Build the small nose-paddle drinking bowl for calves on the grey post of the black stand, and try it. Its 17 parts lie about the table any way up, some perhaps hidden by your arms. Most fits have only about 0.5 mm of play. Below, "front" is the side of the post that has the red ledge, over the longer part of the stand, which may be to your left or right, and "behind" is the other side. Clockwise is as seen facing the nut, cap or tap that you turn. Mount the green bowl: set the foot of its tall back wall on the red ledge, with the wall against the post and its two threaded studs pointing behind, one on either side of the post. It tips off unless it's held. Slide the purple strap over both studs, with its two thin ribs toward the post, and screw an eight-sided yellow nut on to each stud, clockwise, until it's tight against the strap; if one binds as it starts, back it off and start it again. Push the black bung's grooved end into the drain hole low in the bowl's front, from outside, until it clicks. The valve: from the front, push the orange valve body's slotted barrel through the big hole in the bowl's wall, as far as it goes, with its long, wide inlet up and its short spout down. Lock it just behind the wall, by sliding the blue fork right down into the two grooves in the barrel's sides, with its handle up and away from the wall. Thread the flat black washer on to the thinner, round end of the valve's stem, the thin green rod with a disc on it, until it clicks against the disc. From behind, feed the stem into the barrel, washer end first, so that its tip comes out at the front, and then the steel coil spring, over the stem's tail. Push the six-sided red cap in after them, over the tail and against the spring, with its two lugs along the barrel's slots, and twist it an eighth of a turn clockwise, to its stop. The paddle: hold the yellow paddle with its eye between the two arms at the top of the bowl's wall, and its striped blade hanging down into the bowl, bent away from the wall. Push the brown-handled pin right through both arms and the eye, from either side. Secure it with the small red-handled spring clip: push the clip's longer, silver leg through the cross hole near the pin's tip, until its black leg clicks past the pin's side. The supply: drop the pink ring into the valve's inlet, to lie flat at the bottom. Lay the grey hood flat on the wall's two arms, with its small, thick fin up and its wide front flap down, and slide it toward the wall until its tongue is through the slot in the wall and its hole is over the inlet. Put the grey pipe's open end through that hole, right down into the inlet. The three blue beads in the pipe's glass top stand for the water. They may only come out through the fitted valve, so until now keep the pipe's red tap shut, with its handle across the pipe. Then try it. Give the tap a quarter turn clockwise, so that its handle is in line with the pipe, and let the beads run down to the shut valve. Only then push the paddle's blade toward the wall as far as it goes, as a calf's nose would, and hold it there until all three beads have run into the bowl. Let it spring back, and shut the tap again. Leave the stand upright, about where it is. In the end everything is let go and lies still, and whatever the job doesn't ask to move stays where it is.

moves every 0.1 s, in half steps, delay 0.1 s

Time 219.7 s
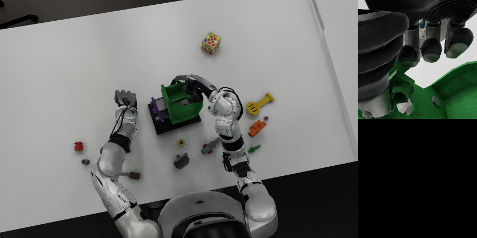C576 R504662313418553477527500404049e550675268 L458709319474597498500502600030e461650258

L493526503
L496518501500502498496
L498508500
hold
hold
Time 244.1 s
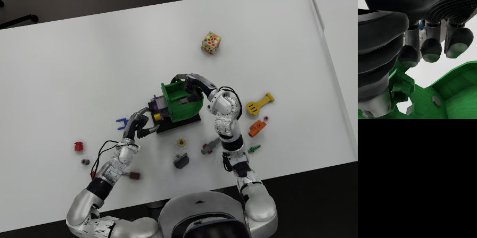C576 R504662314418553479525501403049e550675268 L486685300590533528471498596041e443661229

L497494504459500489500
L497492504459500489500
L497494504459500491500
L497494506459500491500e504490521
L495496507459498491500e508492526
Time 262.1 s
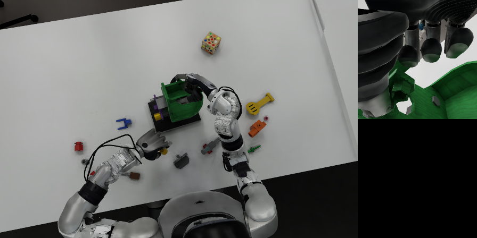C576 R504662314418553479525501403049e550675268 L493690274528594482568494573021e441655226

L475476504469468478490
L477476506469468478490
L478476510469466478490
L475476514469466478490
L475478516469466478490
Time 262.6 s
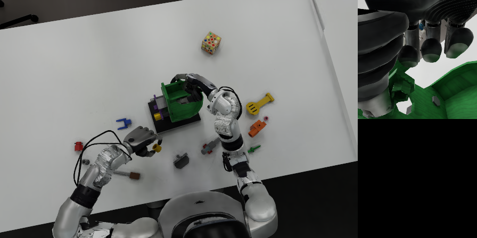C576 R504662314418553479525501403049e550675268 L488684276548583472548502587021e440652224

L476478520469466480490
L478478522469466480490
L477478524469466480490
L477482526469468478490
L479484529471468479490
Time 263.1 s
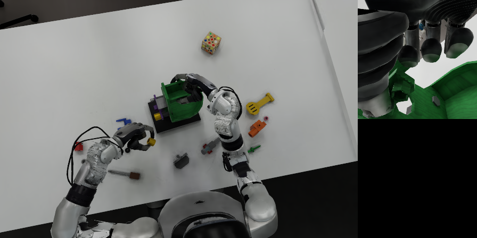C576 R504662314418553479525501403049e550675268 L484679281567568469528516595021e440650225

L480488533471466479490
L479490535469466480490
L481494537469466480490
L479498537469466480490
L481504537467466480490
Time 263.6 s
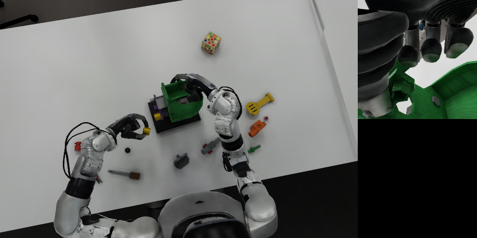C576 R504662314418553479525501403049e550675268 L480675289583550475509532594021e441651229

L481506539467466480490
L480512543467466480490
L480516543469466480490
L482520545469466480490
L483522548469468480490
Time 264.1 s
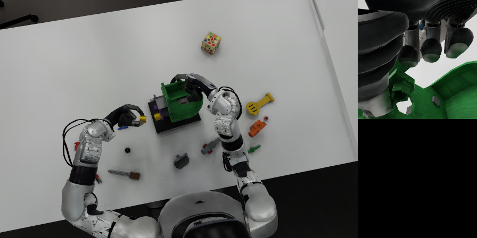C576 R504662314418553479525501403049e550675268 L477676299594532487494552585021e444653237

L483528552469466480490
L481534549469466482490
L484526532478478488490
L487524526481482491490
L491524525483484493490
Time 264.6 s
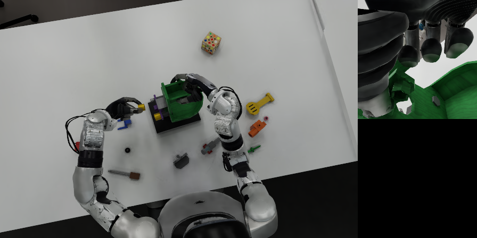C576 R504662314418553479525501403049e550675268 L475680309598517504485569571021e449655246

L495524526485484493490
L492522521487486496490
L494518513490492498490
L501512508494496501490
L508508503
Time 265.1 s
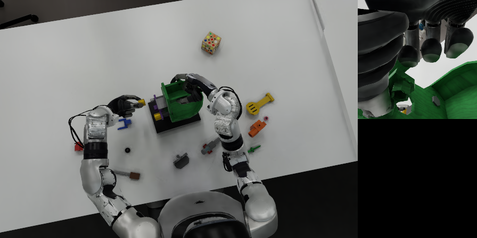C576 R504662314418553479525500403049e550675268 L474684314599511512484576563021e453656251

L515506505
L517504505
L519502506
L513500504
L510498502
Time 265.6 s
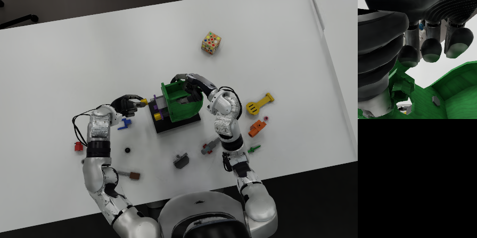C576 R504662314418553479525500403049e550675268 L477685315598512513482576562021e454656252

L506498501
L504500501
L504500501
L504500501
hold
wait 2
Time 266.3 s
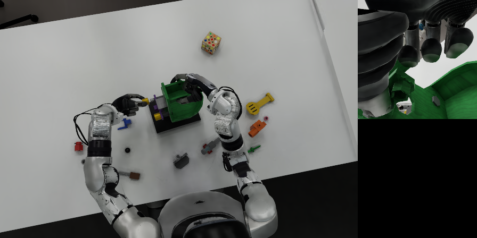C576 R504662314418553479525500403049e550675268 L477685316598512512483576563021e455656252

hold
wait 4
L502500498494500497490
L506500499491502494490
L506502499491502494490
L504504499492500497490
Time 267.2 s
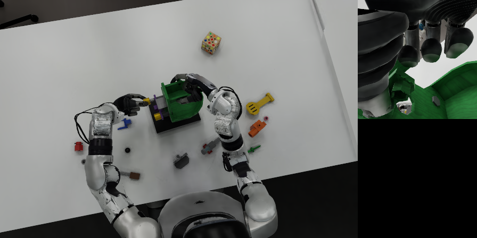C576 R504662314418553479525500403049e550675268 L479684316599511511485578561021e456656253

L504504499
L504500501
L506498501
L508498501
L508500501
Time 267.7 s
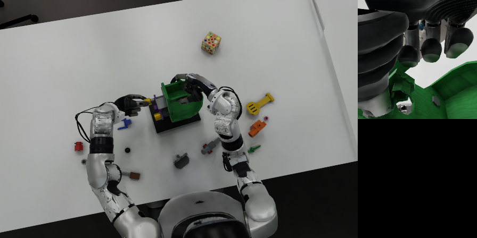C576 R504662314418553479525500403049e550675268 L479685316599510511485580558021e456655254

L510500502
L512500502
L512498502
L512496502502502500490
L512496502504502501490
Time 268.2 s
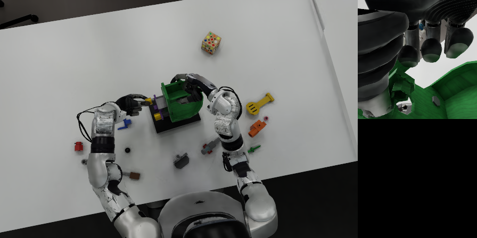C576 R504662314418553479525500403049e550675268 L480685316599511511485580558021e457656254

L510498502519500506490
L510498502533500508490
L508498499543502510490
L506498501545502512490
L506496501545500512490
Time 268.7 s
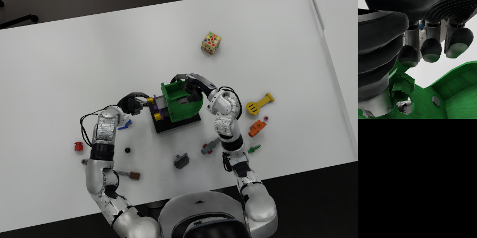C576 R504662314418553479525500403049e550675268 L481685316598515513480566573021e454660250

L504498499544500514490
L504496499546500514490
L502498498546500514490
L502498498546500514490
L502498498546500514490
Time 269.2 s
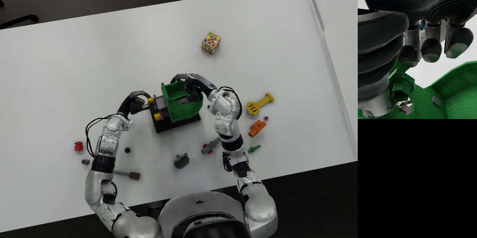C576 R504662314418553479525500403049e550675268 L482685316596520519475536590021e451667243

L502498498546500514490
L502498498546502514490
L502498498531502510490
L502498498515500505490
hold
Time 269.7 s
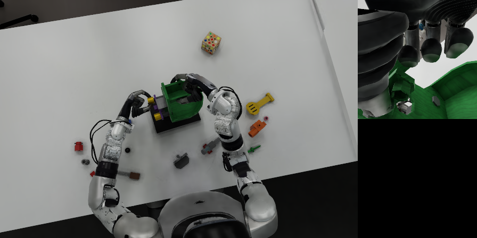C576 R504662314418553479525500403049e550675268 L482684316594523525473507596021e451672239

hold
hold
hold
hold
hold
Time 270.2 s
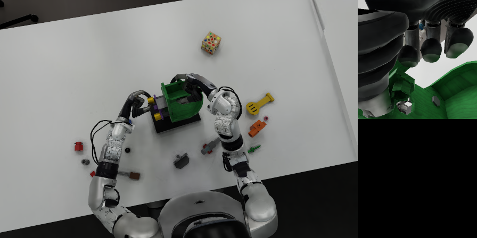C576 R504662314418553479525500403049e550675268 L482684316594523526472505596021e452672239

hold
hold
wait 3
L500498500500500500516
L500500500500500500516
L500500500500500500509
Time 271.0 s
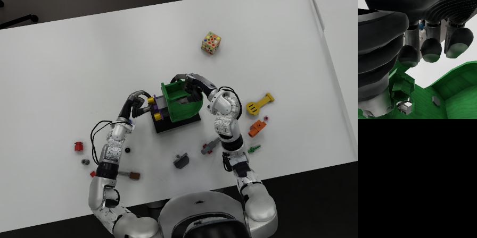C576 R504662314418553479525500403049e550675268 L482684316594522526473505596025e452672238

L496502501
hold
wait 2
L492502497486500501510
L489502494471500501510
L493500495476500500506
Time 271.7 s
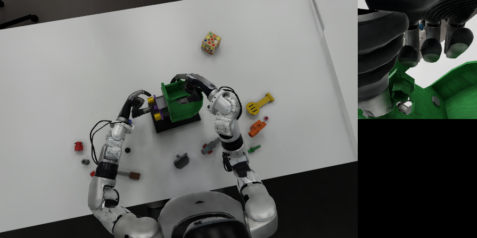C576 R504662314418553479525500403049e550675268 L482684316594524524473509596034e451671239

L497500495472500499500
L498502498465500500500
L498500498457502500500
L496504497455502500500
L494508497453502500500
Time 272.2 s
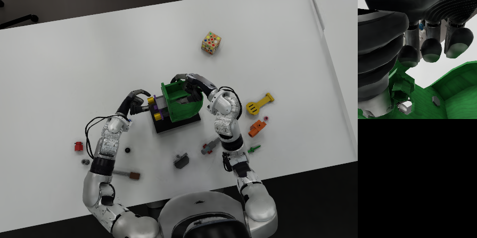C576 R504662314418553479525500403049e550675268 L482683316594529516474531592037e450665242

L492508497453502500500
L492510497453502502500
L494510497453502502500
L496512499457502500500
L494514501461502501500
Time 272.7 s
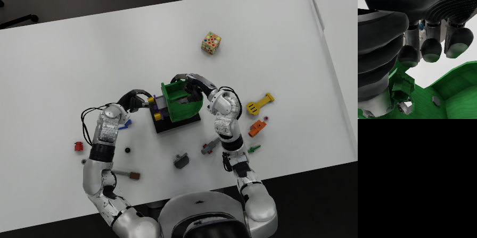C576 R504662314418553479525500403049e550675268 L482683316595531502479559578037e454657251

L491514503467502502495
L491512503469500505495
L489510502481498505494
L488508500491498504495
L490506500
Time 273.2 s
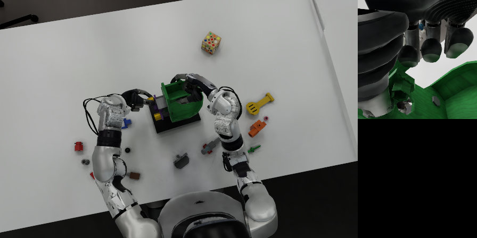C576 R504662314418553479525500403049e550675268 L483684316595530493482574565033e461652258

L494504501
L494502501
L496500501
L496500501499498504479
L496500501500498502479
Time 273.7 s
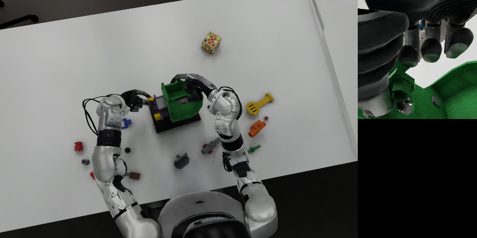C576 R504662314418553479525500403049e550675268 L482685316595531493481574564027e461652258

L500498500500500500491
L500498500500500500491
L500498500500500500491
L500498500508500501490
L500498500517500505490
L504498501523500506490
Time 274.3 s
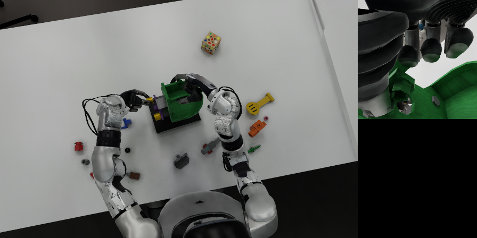C576 R504662314418553479525501403049e550675268 L482685316594533494479572566021e460652257

L506498501525500507490
L508498501529500507490
L506498501533502508490
L506498501537502509490
L506498501541502509490
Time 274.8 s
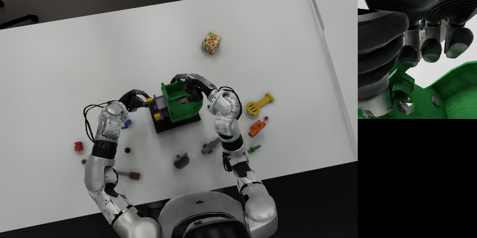C576 R504662314418553479525501403049e550675268 L482685316591541501474555579021e454656251

L506498501543500510490
L506498501543500512490
L504498501543500512490
L504498501543500512490
L502498500543500512490
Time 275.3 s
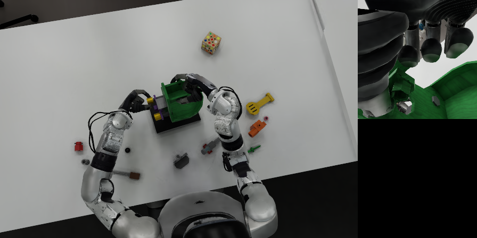C576 R504662314418553479525501403049e550675268 L482685316587546514471526592021e450662244

L502498500544500514490
L502498500544500514490
L502498500544500514490
L502498500543500512490
L502498500545500512490
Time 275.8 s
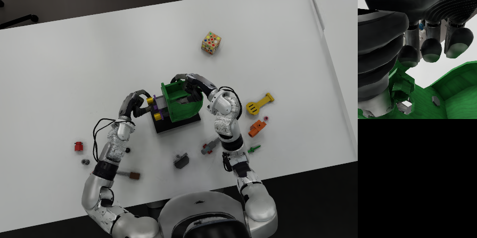C576 R504662314418553479525501403049e550675268 L482685316582549529470493595021e449668239

L502498500545498512490
L502498500544498514490
L502500500544498514490
L502500500545500512490
L500500500545500512490
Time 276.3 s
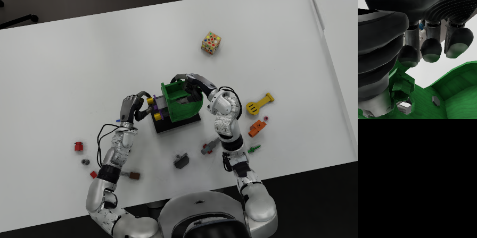C576 R504662314418553479525501403049e550675268 L482685316577545545472460588021e451672237

L500500500543500512490
L500500500543498512490
L500500500543498512490
L500500500527498509490
L500500498511500504490
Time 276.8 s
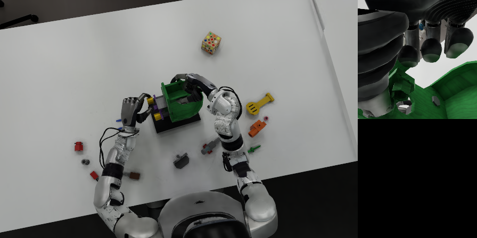C576 R504662314418553479525501403049e550675268 L482685316573536558478433571021e454676238

hold
hold
hold
hold
hold
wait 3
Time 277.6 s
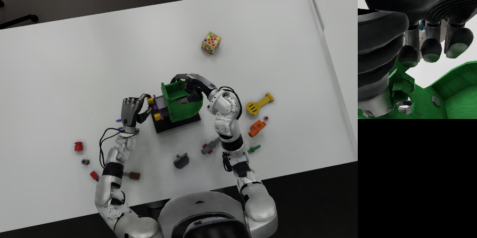C576 R504662314418553479525501403049e550675268 L482685316573536559479430569021e455676239

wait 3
L502498500500508502490
L506494501499518506490
L506492501499524508490
L508492501501524508490
L510490502501522506490
